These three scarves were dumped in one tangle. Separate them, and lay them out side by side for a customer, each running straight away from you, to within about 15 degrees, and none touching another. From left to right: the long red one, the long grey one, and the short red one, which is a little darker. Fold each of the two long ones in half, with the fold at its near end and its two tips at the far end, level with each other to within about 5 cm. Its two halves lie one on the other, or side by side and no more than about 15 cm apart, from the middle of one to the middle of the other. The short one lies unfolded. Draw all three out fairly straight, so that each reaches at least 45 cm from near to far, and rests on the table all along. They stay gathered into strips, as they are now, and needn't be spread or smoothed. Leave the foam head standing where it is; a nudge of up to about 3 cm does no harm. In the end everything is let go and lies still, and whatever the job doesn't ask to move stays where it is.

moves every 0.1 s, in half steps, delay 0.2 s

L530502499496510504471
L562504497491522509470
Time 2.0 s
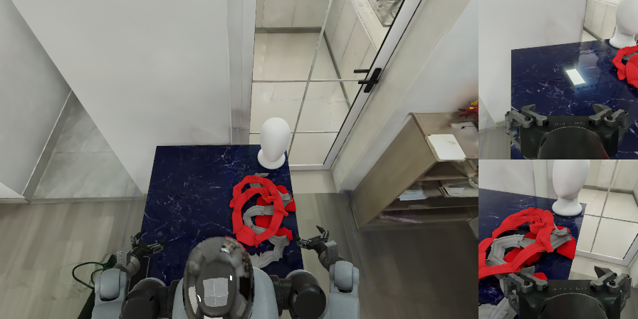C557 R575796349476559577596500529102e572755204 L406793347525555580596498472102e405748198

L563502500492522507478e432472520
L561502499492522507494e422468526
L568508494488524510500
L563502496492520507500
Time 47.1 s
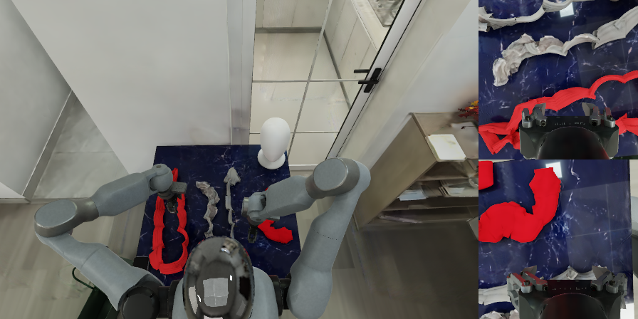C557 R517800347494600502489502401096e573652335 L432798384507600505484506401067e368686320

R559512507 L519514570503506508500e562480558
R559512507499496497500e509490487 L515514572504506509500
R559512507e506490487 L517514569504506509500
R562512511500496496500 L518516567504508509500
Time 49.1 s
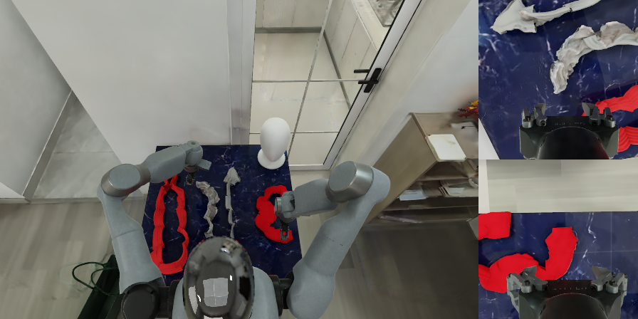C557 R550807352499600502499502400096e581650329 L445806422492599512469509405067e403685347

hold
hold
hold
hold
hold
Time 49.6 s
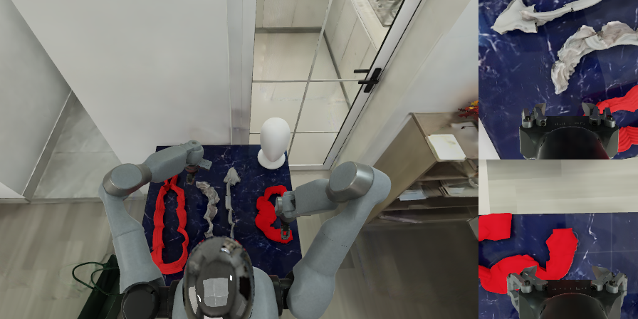C557 R551807352499600502498502400096e581651329 L445806422492599512469509405067e404686347

hold
R509528500 L510526498509496496500
R518556500499502497500 L521552499518490491500
R522560496498504499500 L521558486513490491500
R519560498498504499500 L521556488511492492500
R516560499 L518550500513492493500
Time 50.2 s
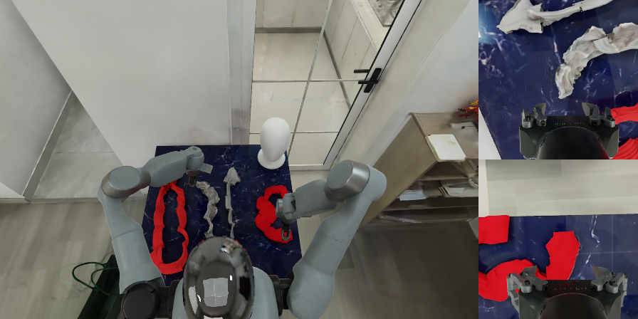C557 R553815353500600502497502400096e582657334 L447813422495598521474519405067e402690347

R510550498 L512546495509492496500e504518504
R505540498 L507538499e516506508
R502534501 L501530507
R500530500 L495528511
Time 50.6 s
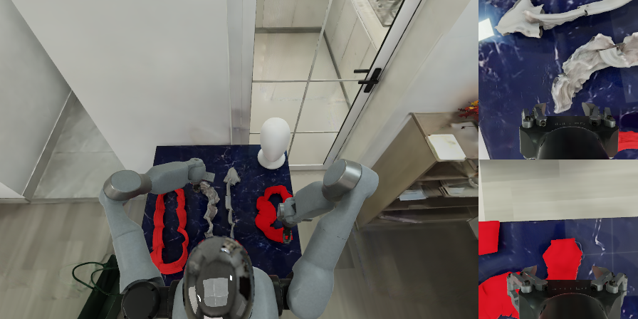C557 R556825352500600502496502400096e582665339 L451822422497596527479526406067e401696348

R499516502 L495518506
R497514501 L497512505e519492507
R496514503 L499514506e523488507
R497516501 L496510509
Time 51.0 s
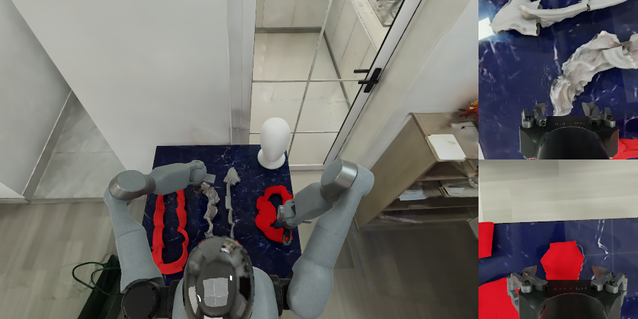C557 R556829352500600502496502400096e582669342 L450827423497596527480526406067e404698349

R496512503 L496508509
R496512503 L497510505
R496510503 L498514504
R497510501 L497512505e518492505
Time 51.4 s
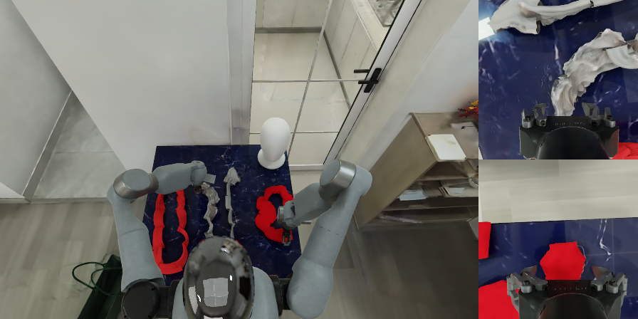C557 R556832352500600502496502400096e582671343 L450829424497596527479526406067e407697351

R496508503 L498508504e520488505
R496506503502500501460 L496500504502502501460
R496502503502500501460 L496496507502500501460
R497500501500500500460 L498496504500500500460
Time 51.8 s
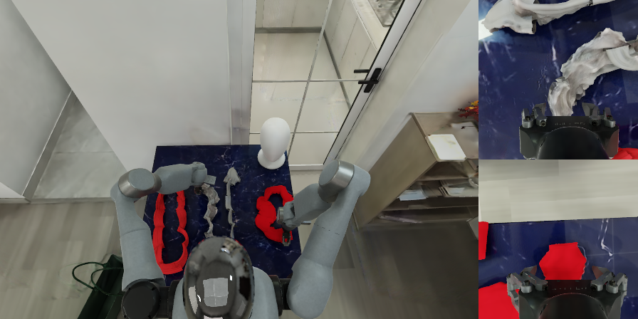C557 R556833352500600502496502400091e582673344 L450831424497596527479526406062e409697351

R496500500500500500460 L496496503500500500460
R496500498500500500460 L497496501500500500460
R496500498500500500460 L497498501500498500460
R496500498500500500460 L499498502500500500461
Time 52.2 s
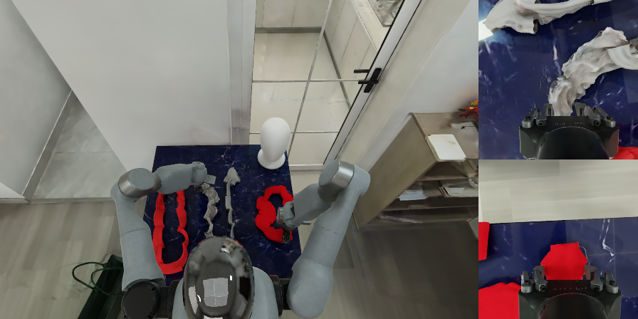C557 R556834353500600502495502400067e582673344 L450831425497596527478526406040e409697351

hold
hold
hold
hold
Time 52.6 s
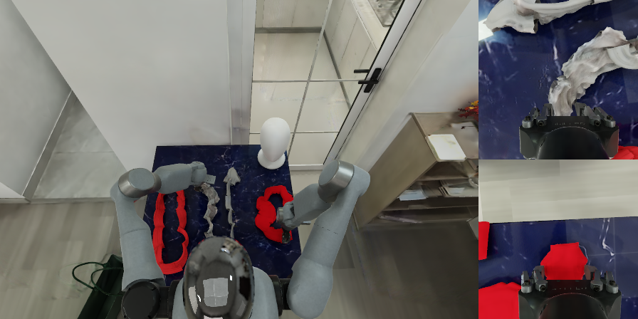C557 R556834353500600502495502400066e582673344 L450831425497596527479526406040e410697351

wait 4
R495484484500502500490 L511490510500502500490
R489470468500506500490 L522478518500506500490
R488474465498520499490 L525478522502516501490
R491488473496532498490 L521486517503524504490
R491496478499536497490 L513496509502528505490
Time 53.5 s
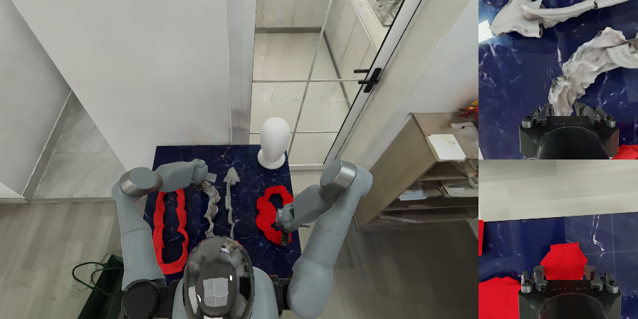C557 R554830347501600501488501401066e584671342 L453827428499596527473526407039e411695352

R491498478499536497490 L514498507500530504463
R490500470496534498490 L512500508500530504464
R490500475496534498490 L512500511502530505464
R491500473496536498490 L513500509502532505490
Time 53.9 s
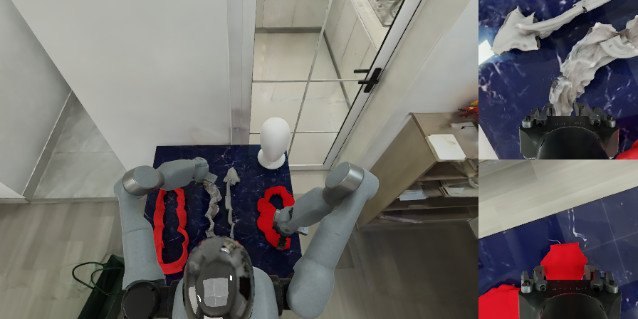C557 R552829342503600499463501407066e588673341 L456827429501596528453525415037e414693352

R492500476499536497490 L513500509500532504490e497508501
R493500474499536497490e504508502 L512500511500530504490e493512501
R489500472496536498490e501508503 L516504508501528503490
R492500476496534498490 L515504505501530503490
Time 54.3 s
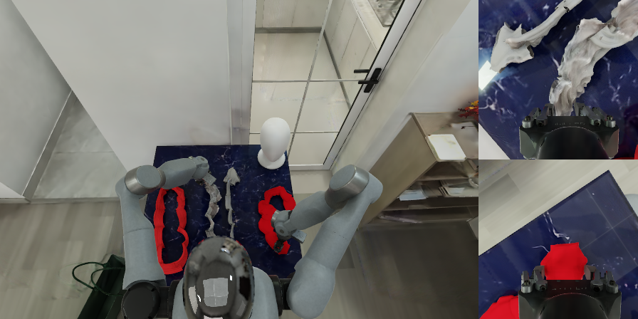C557 R551829337504600497439500421066e591676340 L459826431504596528434524429037e415693353

R491500478498536499490 L514504507500532504490
R492500476499536497490 L513502509500530504490
R491500473497536496490 L514500512503530504490e499510502
R489500472496536498490 L512500511503530504490e495514502
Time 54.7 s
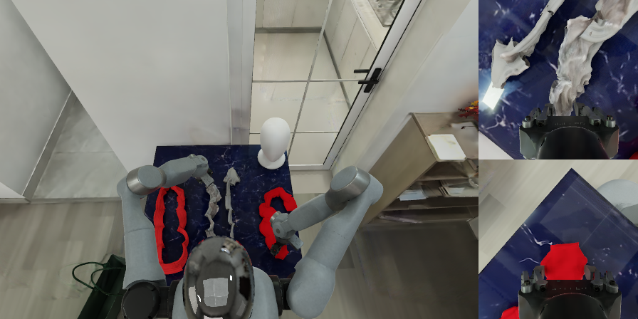C557 R549829332505600494421500439066e593678340 L462827432508596527419522446037e416694353

R490502475498536499490 L514504507501530503490
R490502475498536499490 L516504508500530504490
R491500473496536498490 L516504508500530504490
R490500475497536496490 L514504507500532504490e501516503
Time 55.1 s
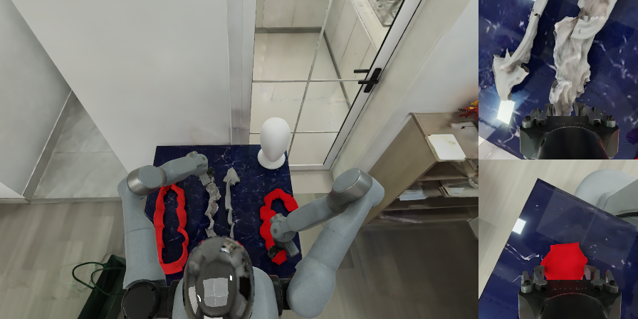C557 R547830326504599491407500462066e596682339 L464827434511596527408520466036e416695353

R492500476497536496490e529528488 L512504508500530504490e497518501
R490502475496536498490e532530485 L516506508499526502490
R488502474498536499490 L519506512501526503490
R488510467498520499490 L523514516502518501490
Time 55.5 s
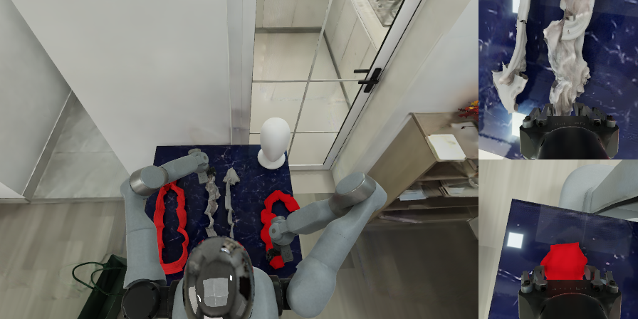C557 R545830321503599487401502488066e599686338 L467827435513596524402517487036e419698354

R488516458498506499490 L524520519500508500490
R494512472500502500529 L517514511500502500530
R496504489500500500529 L508504506500500500530
R502502501500500500525 L504502500500500500527e494510499
